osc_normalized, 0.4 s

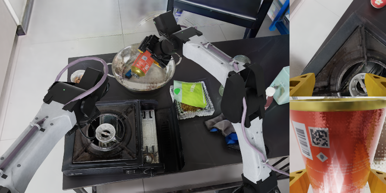R 540 -68 157, 53 35 -77, -41 -69 -59, 66. L 289 208 191, 40 28 -87, 55 -84 -2, 59. Camera -88 66 826, 55 -10 -83, -18 -98 0

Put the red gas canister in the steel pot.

[0.133, 0.054, -0.316, -0.043, 0.103, -0.010, -0.27, 0.092, -0.156, -0.045, 0.008, 0.007, 0.068, -0.27]
